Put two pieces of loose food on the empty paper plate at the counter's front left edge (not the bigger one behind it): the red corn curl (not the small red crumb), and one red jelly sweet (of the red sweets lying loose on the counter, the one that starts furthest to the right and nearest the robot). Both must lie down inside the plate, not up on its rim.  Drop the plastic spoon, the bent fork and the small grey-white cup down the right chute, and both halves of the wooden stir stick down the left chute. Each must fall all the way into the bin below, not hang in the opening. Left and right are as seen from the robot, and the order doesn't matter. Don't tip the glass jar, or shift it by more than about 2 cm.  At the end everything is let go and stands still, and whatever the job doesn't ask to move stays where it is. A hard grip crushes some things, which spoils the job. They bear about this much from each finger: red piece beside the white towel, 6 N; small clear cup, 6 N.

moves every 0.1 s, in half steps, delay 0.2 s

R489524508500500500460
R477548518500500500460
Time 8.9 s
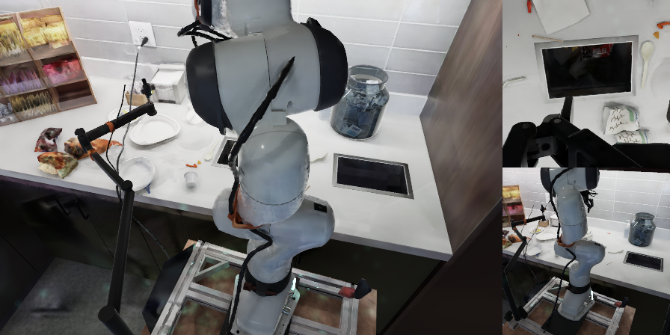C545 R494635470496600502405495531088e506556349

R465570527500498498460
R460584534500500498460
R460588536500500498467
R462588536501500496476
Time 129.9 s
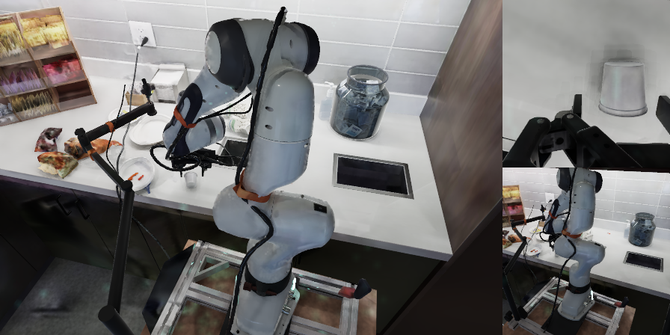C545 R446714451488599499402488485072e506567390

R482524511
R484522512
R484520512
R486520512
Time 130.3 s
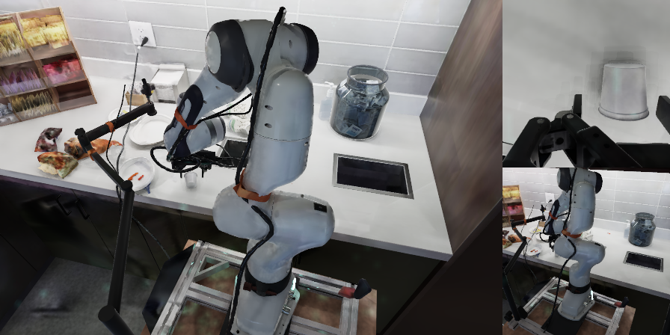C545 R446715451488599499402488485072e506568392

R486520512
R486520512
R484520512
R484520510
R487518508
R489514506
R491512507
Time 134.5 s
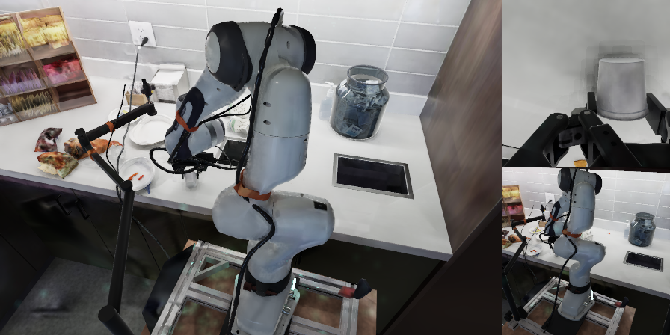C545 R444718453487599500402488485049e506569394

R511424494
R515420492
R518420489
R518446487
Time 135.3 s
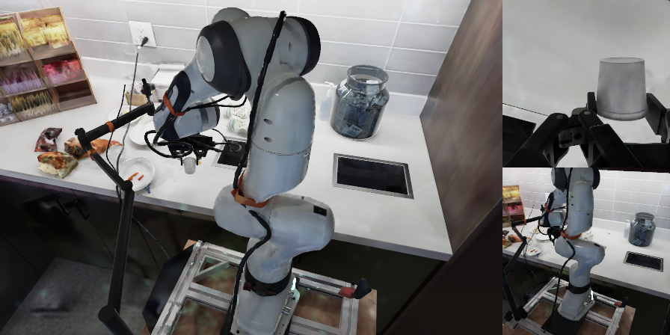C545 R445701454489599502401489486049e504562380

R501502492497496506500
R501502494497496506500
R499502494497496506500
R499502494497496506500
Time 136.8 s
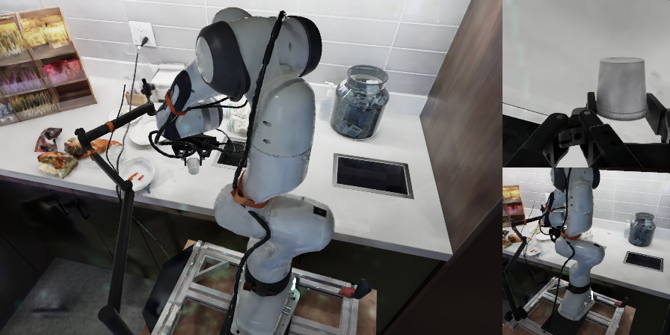C545 R448701453489599501402489486049e504561378

R600496498
R598496498
R597496500
R599496500500496500500
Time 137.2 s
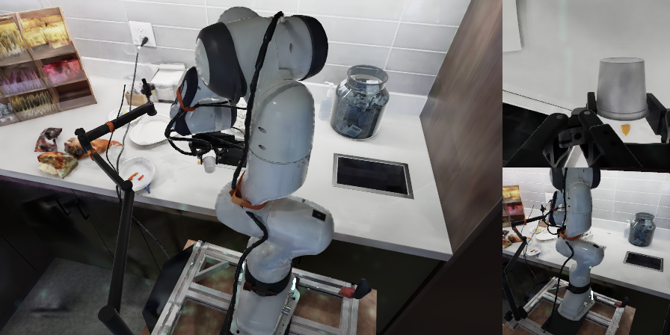C545 R464701455490599500401490486049e505560373

R599496500
R597498500
R595498500500496500500
R595498500
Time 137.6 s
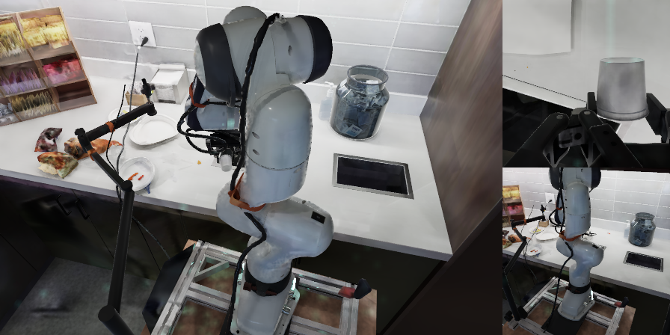C545 R479700456491600500401491486049e506559370

R595498500
R595498502
R595500502498496502500
R593500501
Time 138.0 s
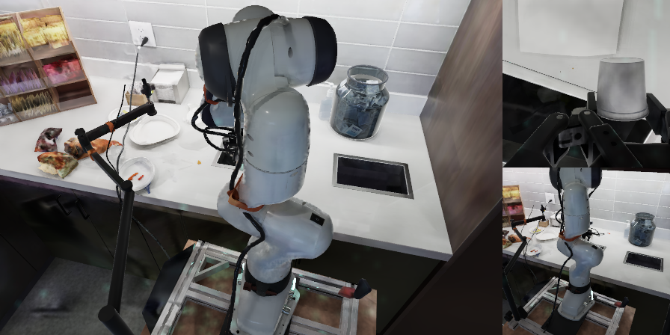C545 R493700458493600501401493486049e507558369

R593502501
R595502504
R596502506498494500500
R598502508498494500500
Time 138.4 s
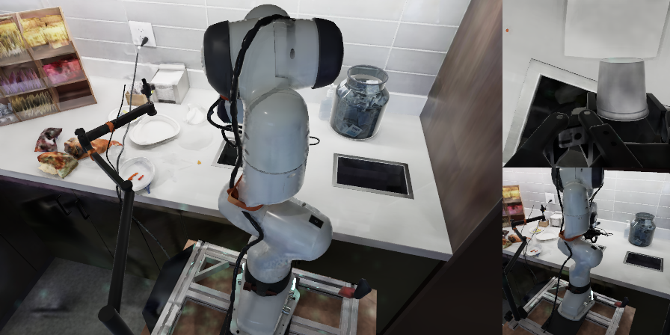C545 R507699458493600501401493487049e509558368

R595504512498494500500
R595506514498494502500
R595512514498494502500
R593516515497492504500
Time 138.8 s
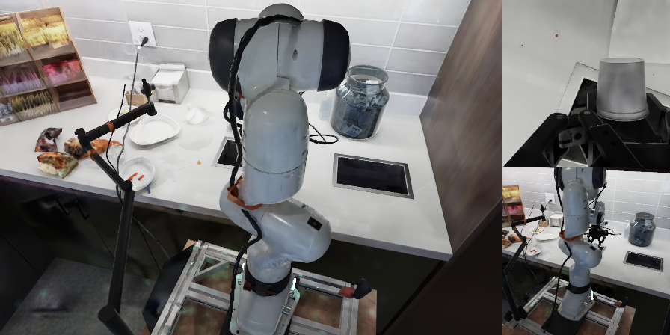C545 R520699459495600501401495488049e511558369

R593520515497492504500
R592522517497494506500
R594524518497494506500
R594526518497494506500
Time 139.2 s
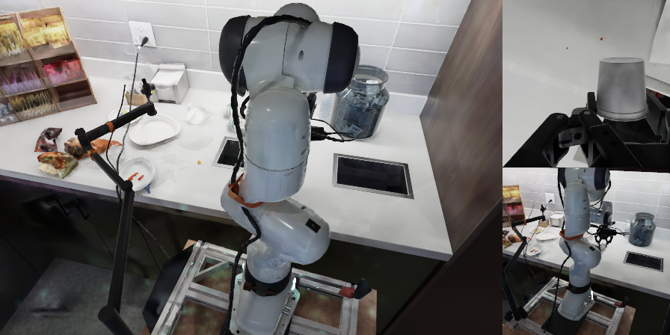C545 R536698460498600501401498487049e516559370

R596526518497494504500
R594526520497494504500
R594528520497494504500
R594528520497492506500
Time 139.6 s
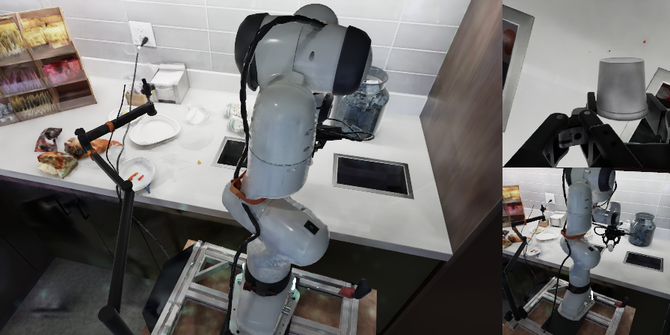C545 R551699461499600501401499488049e521560373

R596528518499492506500
R598528518499494506500
R598530518499494504500
R598530518497494504500
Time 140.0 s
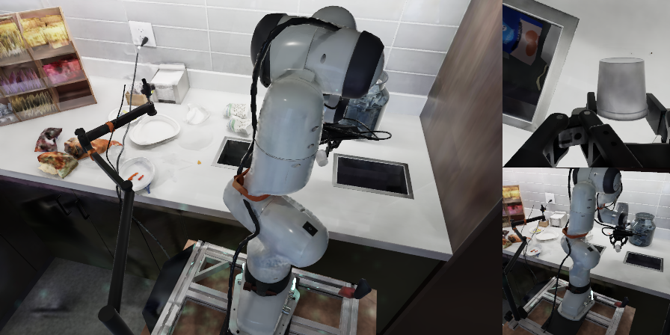C545 R565700462500600501401500487049e528562377

R596530518497494504500
R598532518497494506500
R598532518499492506500
R594532518499492506500
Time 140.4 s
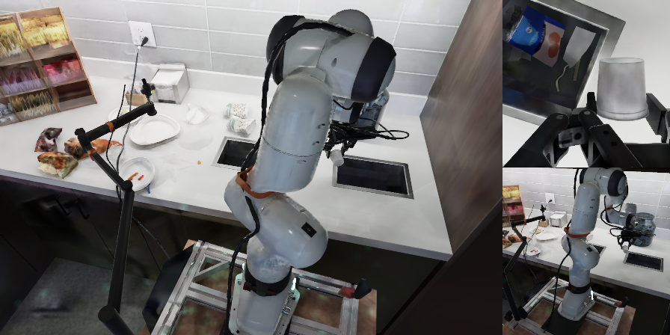C545 R579701464501600500401501488049e534565380

R585532516499492504500
R571532514499494504500
R547530512499494506500
R537528510499494506500
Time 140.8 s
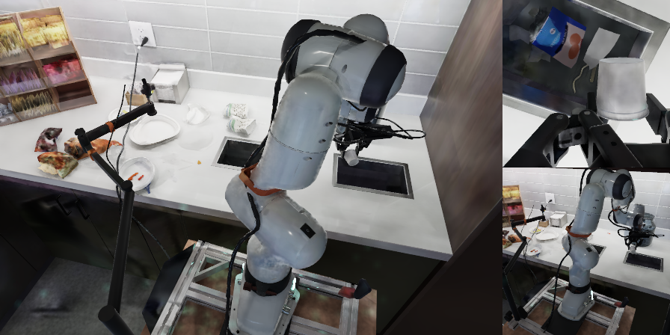C545 R592702465502600500401502487049e540568382

R533526510499494506500e529526523
R533526508499494506500
R531526507499494506500
R525526508499494506500
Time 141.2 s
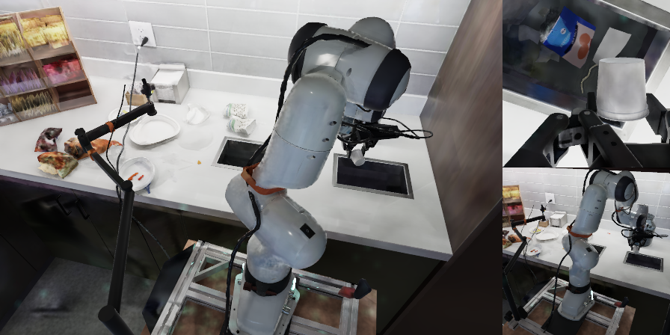C545 R597702466502600500401502488049e543570384

R521526510499494506500
R519526509501494506500
R519526509501494506500
R513526508499494506500
